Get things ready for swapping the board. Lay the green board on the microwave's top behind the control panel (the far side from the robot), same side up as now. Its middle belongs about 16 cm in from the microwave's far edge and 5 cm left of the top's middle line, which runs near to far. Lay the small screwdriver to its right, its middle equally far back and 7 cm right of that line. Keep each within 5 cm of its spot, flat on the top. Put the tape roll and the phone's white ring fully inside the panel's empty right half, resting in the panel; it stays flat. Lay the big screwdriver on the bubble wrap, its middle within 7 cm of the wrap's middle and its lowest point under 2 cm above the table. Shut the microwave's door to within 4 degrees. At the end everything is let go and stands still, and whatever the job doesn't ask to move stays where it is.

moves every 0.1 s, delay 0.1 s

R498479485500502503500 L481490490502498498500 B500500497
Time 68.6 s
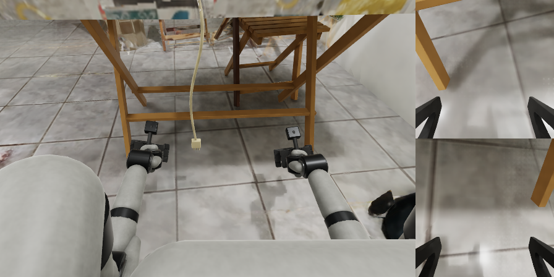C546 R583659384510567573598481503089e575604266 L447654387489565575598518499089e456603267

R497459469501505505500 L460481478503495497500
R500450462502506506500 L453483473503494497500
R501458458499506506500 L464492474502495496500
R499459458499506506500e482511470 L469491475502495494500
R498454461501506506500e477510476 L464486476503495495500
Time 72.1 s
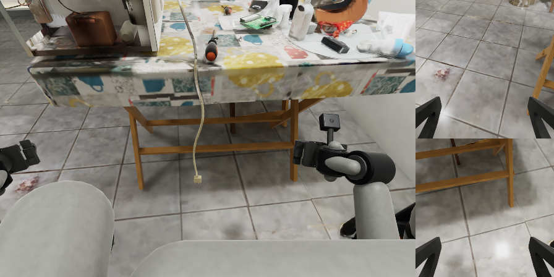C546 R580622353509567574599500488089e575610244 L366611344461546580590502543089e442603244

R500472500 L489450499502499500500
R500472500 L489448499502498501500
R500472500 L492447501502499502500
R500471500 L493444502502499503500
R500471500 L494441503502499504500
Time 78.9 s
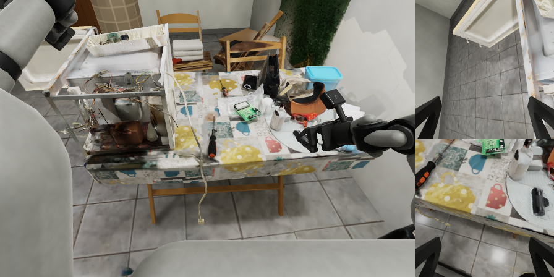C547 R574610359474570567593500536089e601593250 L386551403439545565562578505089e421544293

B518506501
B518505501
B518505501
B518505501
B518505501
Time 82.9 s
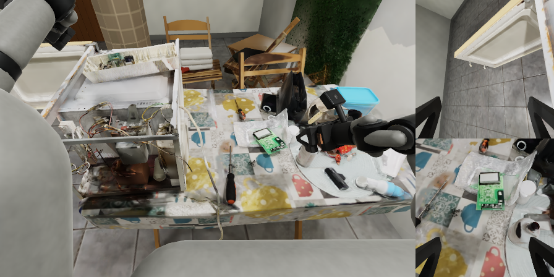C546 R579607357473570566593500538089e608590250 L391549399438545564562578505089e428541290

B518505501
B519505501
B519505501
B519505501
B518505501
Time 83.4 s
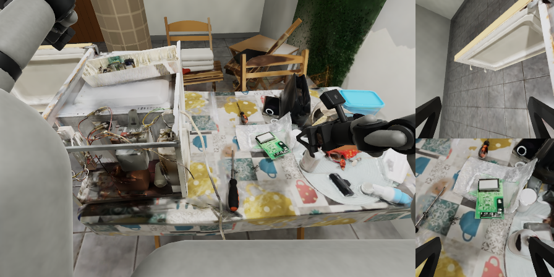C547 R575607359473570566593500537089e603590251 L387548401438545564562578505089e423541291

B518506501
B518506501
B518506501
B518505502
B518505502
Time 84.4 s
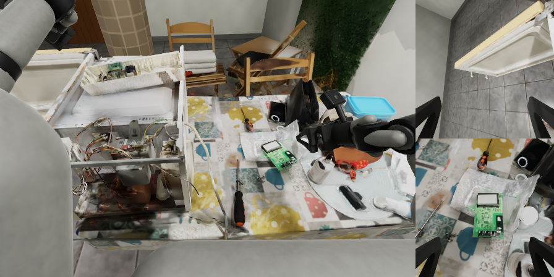C546 R574606359472570566592500539089e604588252 L385547398437545563562578506089e423539289

B518506501
B518506501
B518506501
B518505501
B518505501
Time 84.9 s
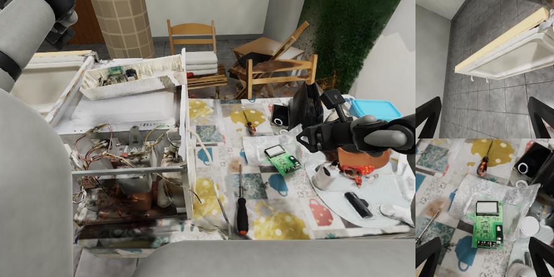C546 R576608356473570566593500538089e605591248 L388549398438545564562578505089e425541288

B518505501
B518505501
B519505501
B519505501
B519505501
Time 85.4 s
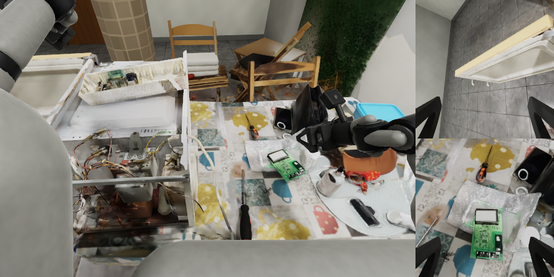C546 R576609352474570567593500537089e604591244 L388550396438545565562578505089e424542286

B518506501
B518506501
B518506501
B518505501
B518505501
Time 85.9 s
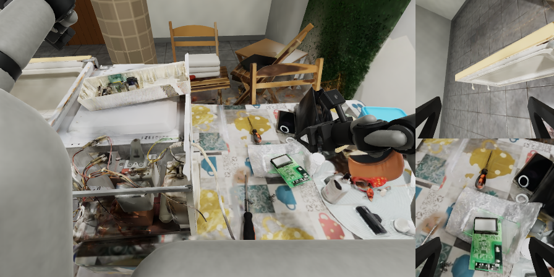C546 R574609359474570567593500537089e601592251 L386550403438545565562578505089e422543293

B518505501
B518505501
B519505501
B519505501
B519505502
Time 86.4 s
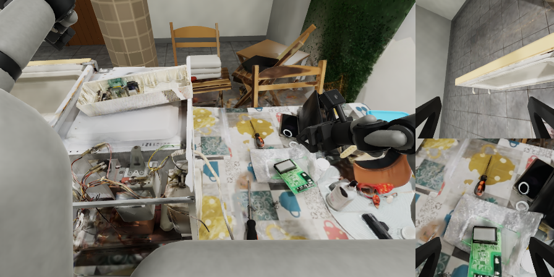C547 R579607358474570566593500537089e607590250 L391549401438545564562578505089e427541291

B518506502
B518506501
B518506501
B518505501
B518505501
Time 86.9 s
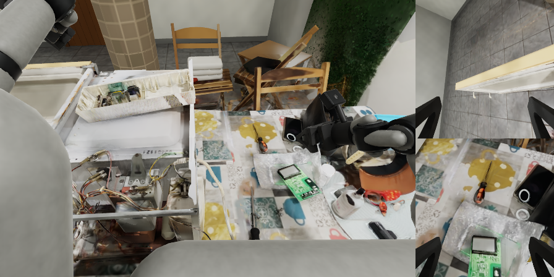C546 R576610357473570566593500538089e605592250 L387551399438545564562578506089e425543289

B518505501
B518505501
B518505501
B519505501
B519505501
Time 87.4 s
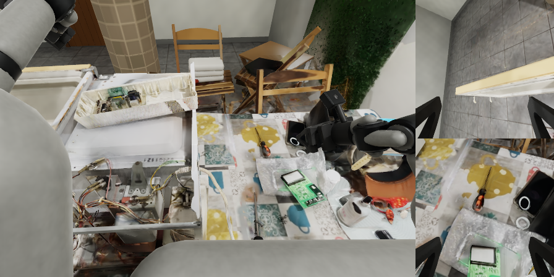C546 R573606360473570566592500538089e602589252 L384548401437545564562578506089e422540291

B519506501
B518506501
B518506501
B518505501
B518505501
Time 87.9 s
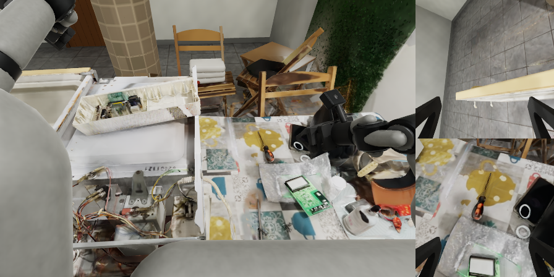C546 R577606358473570566593500538089e606589250 L388547399438545564562578506089e426540290

B518505501
B518505501
B518505501
B519505502
B519505501
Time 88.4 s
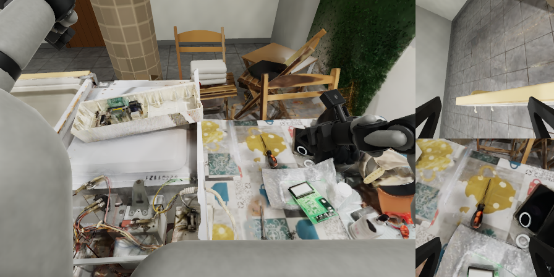C546 R575609362472570566592500539089e605591254 L386550401437545563562578506089e424542292

B519505501
B518506501
B518506501
B513504501
B509503501
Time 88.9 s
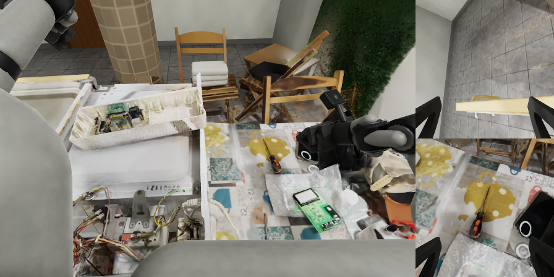C546 R573607360473570566592500538089e603590252 L385549401438545564562578506089e422541291

hold
hold
hold
hold
hold
R505505491497500499487 L498505499496504500500
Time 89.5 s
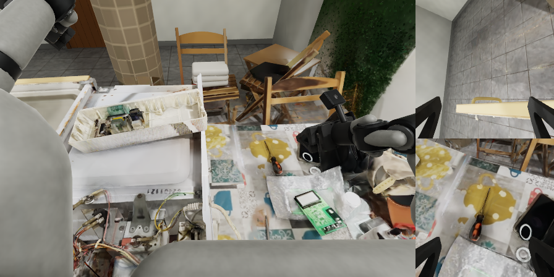C546 R577608356473570566592500538089e607590247 L389549396437545564562578506089e426541286

R509511481493500498487 L497511498492509499500
R516521467488500497469 L493520495486515499500
R517526458485500497476e514485478 L492524494483520499500
R522532450482502494472e514484475 L487526491481523498500
R526536445480503492485 L485528489479525498500
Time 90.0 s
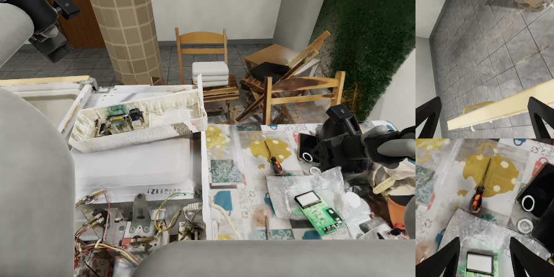C546 R584616342476581554593502537047e610587241 L388560396457561566562573472089e421536281

R524538447482504492493 L484530489478525500500
R519539450485504493500 L487531490478526499500
R514538462491503496500e504489474 L492530493480524499500
R513536473496502497500e506485477 L498527497482521498500
R508529483 L503528502490513498500
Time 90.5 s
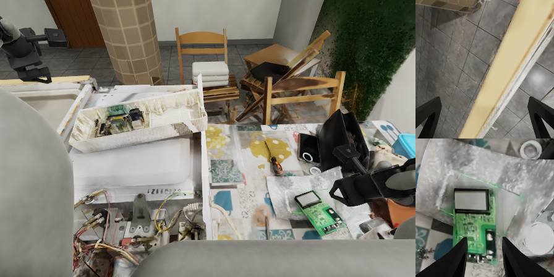C546 R594634321488593534595501531035e612583229 L380577390486586550540551424089e421534280

R506522489 L507533504496505499500
R503510497 L507536505
R501503498 L503539503
Re504493501 L500529499500500499500
Re505492501 L501518498500499498500
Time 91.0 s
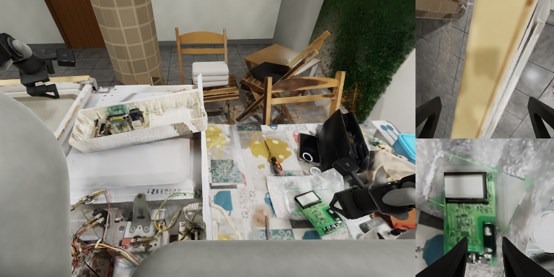C546 R596642317489594533595500531035e613581225 L380592391491589545535545418089e426539287

R502499500 L499507496500498497500
R502499500 L498501495500497496500
L494499491498494495500
L493501487497492493500
L493501482496489491500
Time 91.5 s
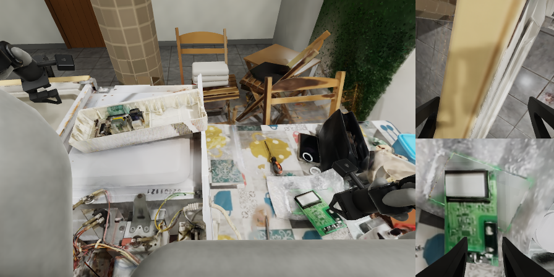C546 R596642317489594533595500531035e614580226 L380594389496589545542542420089e425540286

L490502476495487490500
L488501468494485487500
L489500463494485485500
L491499457491484482500
L495498453489484480500
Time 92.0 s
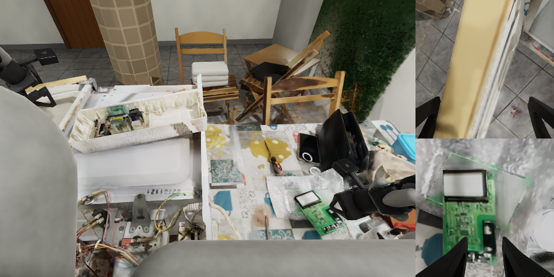C546 R596642317490594533595500531035e614579225 L379592378510591540567524430090e420536279

L503497453490484480500
Re503495502 L508495455491485481500
Re503495502 L511492458491485481500
L512492459490484481500
L518491462490484479500
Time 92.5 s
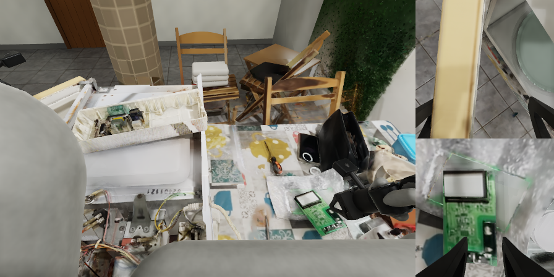C546 R596642317489594533595500531035e615578226 L383589356534588533586485451090e414528266

L522491464491484478500
L526491469490485478500
L527492473490486478500
L529493479490489481500
L530493482490492484500
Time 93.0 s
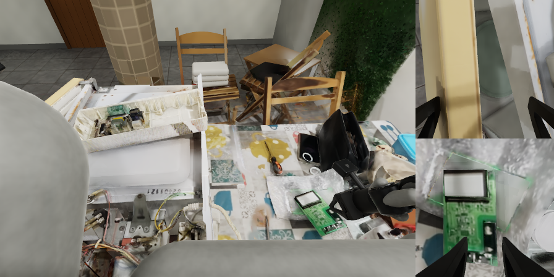C546 R596642317489594533595500531035e615578226 L396586341558575532581445480090e413521258

L528495487492495487500
L525495492493496489500
L520497495494497493500
L517498496496499495500
L506494497499500501500
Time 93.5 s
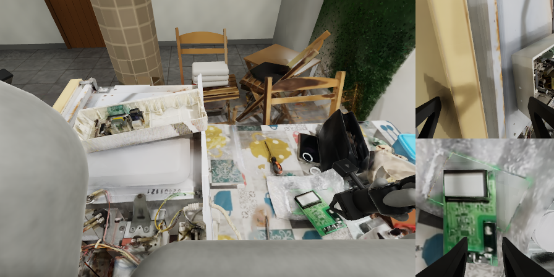C546 R596642317489594533595500531035e615578226 L409583336570565529569428494090e413519256

L494491497501499507500
L486481498504499512500
L484475498506500515500
L483467499507500517500
L482462499508499518500
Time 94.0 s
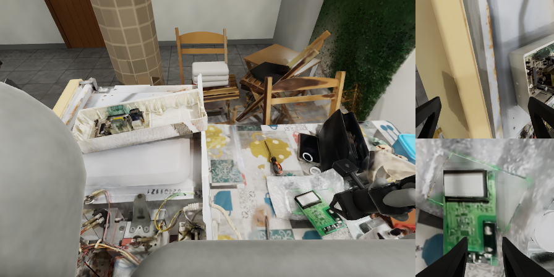C546 R596642317489594533595500531035e615578226 L405576335559574532580440491090e414513251

L485463499507499516500
L487467498505500513500
L492478498503500510500
L494485499502500508500
L497493499501500504500
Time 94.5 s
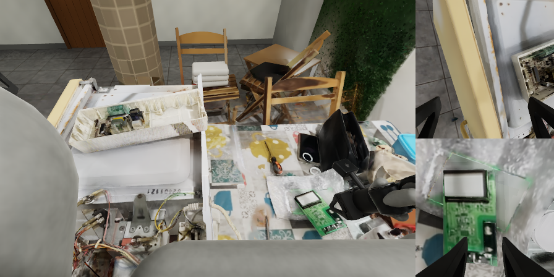C546 R596642317489594533595500531035e615578226 L399562335542582540591460487090e416505243

L499498499
hold
hold
hold
R502510501
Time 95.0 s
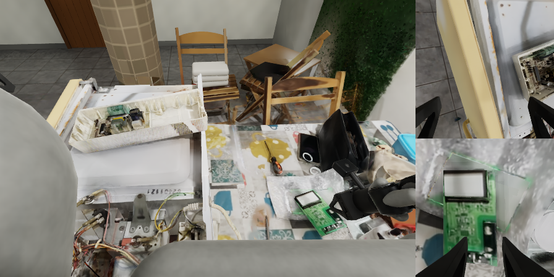C546 R596642317489594533595500531035e615578226 L398560334540582541592462487090e417505242

R503522502499501500500
R502524500
R502516502
R502510505
R500512501e497504501
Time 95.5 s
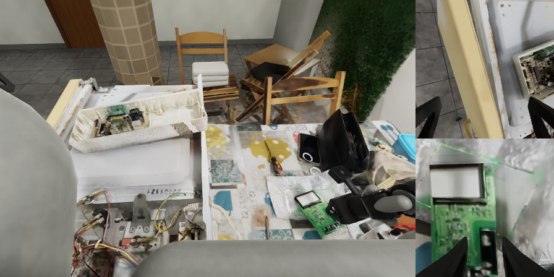C546 R597651317489594532596501530035e616578228 L398560335539582541592463487090e417505242

R500506501500500500465e496505499
R499500501501500501465
R499500499500500501479
R498500498499500501482
R498500499499499500482
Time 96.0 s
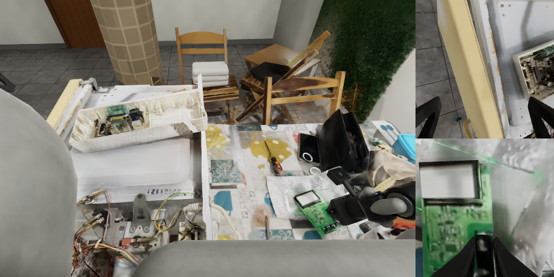C546 R597653318490594533596499529019e615579228 L398560335539582541592463487090e417505242

R498500499500499500482
R498490499
R499480500
R498472501
R497470501
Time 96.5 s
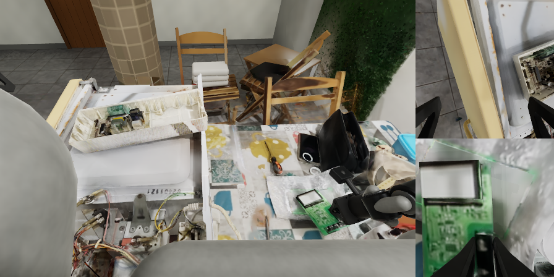C546 R598649317491594532596499529019e615579227 L398560335539582541592463487090e417505242

R497476500
R497482500
R497490500
R498495501
R497497501
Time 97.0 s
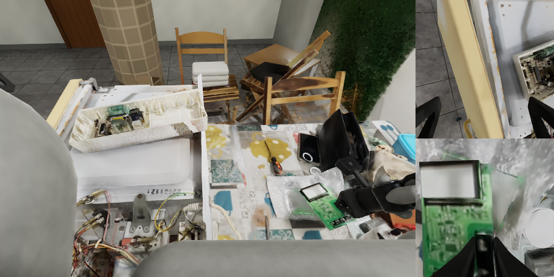C546 R598641317491594533596499529019e614579226 L398560335539582541592463487090e417505242

R498497501
R498497501
R498497501
R498497501
R499497501
R500498501
hold
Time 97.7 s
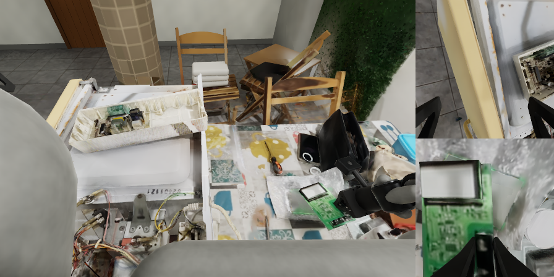C546 R597640317490594533595499530019e615579227 L398560335539582541592463487090e417505242

hold
R498486503500497500490
R496474506500493500490
R489459515501490500490
R484452519501489501490
R477445531503489502490e518469539
R475444538503490502490e520459548
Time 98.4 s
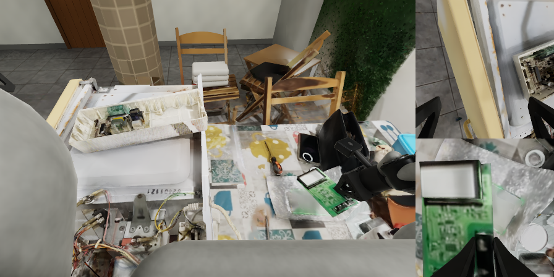C546 R591624323483593531590503543018e619572234 L398560335539582541592463487090e417505242

R475445541503491501490
R476443544505492501490
R475441545506492501490
R478439546506492500490e497438544
R477436545506492499490e485479545
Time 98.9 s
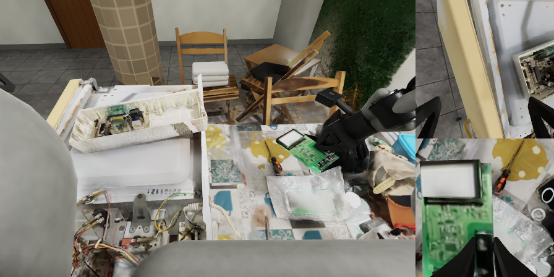C546 R575600340471591529582507557018e624546258 L398560334539582541592463487090e417505242

R462431551507490503490e478498553
R444432549507488505490e472493557
R442436545507488505490
R442450535505485503490
R441462528503481500490
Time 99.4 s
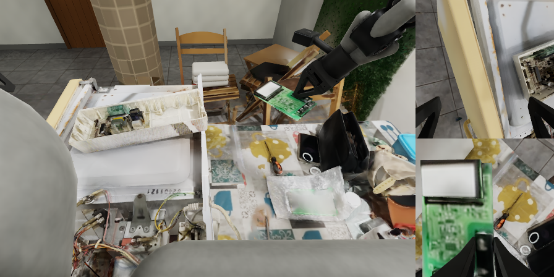C546 R556574360462588530570506571018e613538280 L398560335539582541592463487090e417505242

R435469523503478499490e462456531
R432468522504476499490
R430475517504476498490
R428483513503477498490
R426489509502477498490
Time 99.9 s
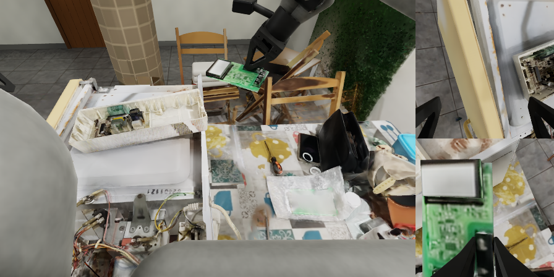C546 R523562370455588515538503592018e592523295 L398560334539582541592463487090e417505242

R426492508502477498490
R427491508502478498490
R426492507502478498490
R428497506502478498490
R430502505501478498490
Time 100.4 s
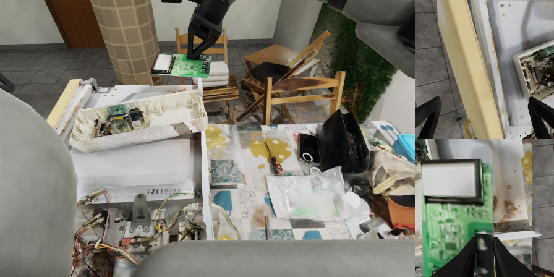C546 R487558375455589500500500600018e563517305 L398560334539582541592463487090e417505242

R445516503501485496490
R459529500501492494490
R474536498500495494490
R485539498500498495490
R493531499
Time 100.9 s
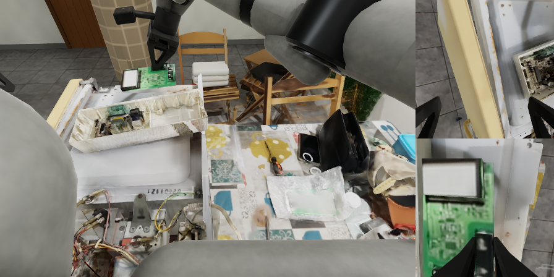C546 R466569376463593493481499598018e535519304 L398560334539582541592463487090e417505242

R497522501
R502517503
R503516503
R502511502501500499518
R502505502501500499518
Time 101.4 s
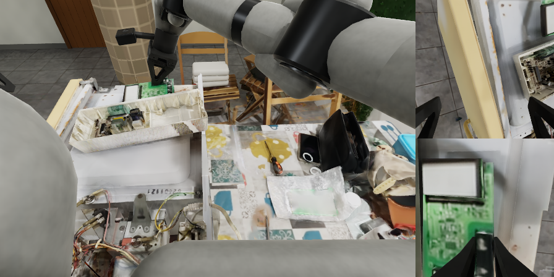C546 R465578376463593492481501598019e533523304 L398560334539582541592463487090e417505242

R501502502501500499516
R501502502
R502502502
R503502502
R503501502
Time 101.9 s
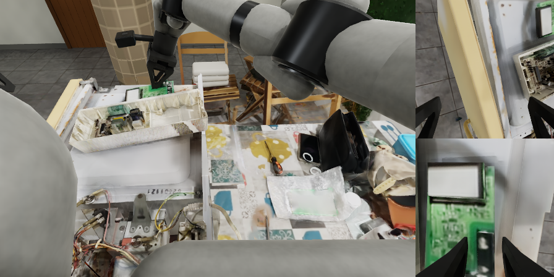C546 R464579376464593492480500598034e533524304 L398560334539582541592463487090e417505242

R502500501
R501500500
hold
hold
hold
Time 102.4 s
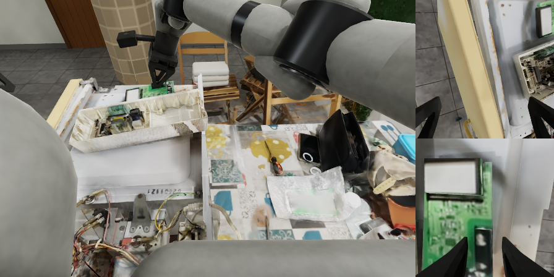C546 R465579376464593493481500598034e534524305 L398560334539582541592463487090e417505242

R501487500500500501500
R502474500500500503500
R513462501500501504500
R522458500499502505500
R546474502499509505505
R564491502499515504505
